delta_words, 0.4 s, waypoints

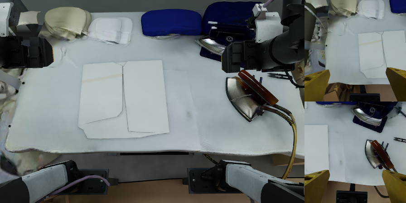R 241 407 281, -2 91 42, 100 -1 5, 88. L -306 379 279, -2 87 50, 100 0 4, 94. Camera 699, 0 92 39, 100 0 0

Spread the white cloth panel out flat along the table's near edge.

R left 77 down 39 near 9 tipnear 5 cw 1 tipright 1 close 19
